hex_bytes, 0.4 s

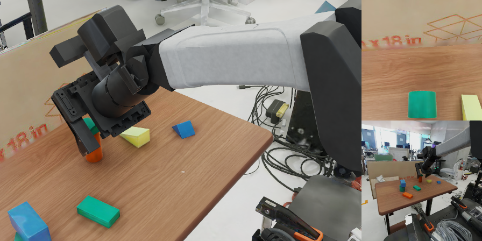R -128 469 569, -53 71 47, 66 -1 75, 73. Camera 526, 0 60 80, 100 0 0

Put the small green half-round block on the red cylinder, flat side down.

84C8005C980280780200E
